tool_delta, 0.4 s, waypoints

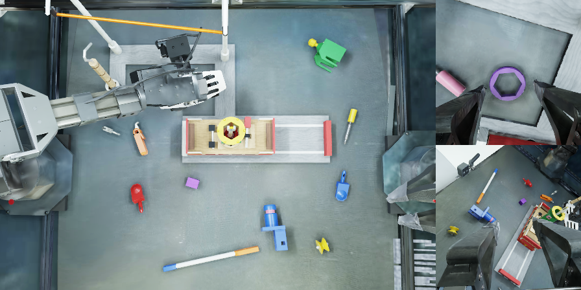R 258 521 -50, -80 53 -27, -52 -39 76, 39. L -76 841 196, -7 97 22, 95 -1 31, 56. Camera 857, -2 100 8, 100 2 0

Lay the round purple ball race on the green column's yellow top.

R500500500500500500501 L501498504501500501497
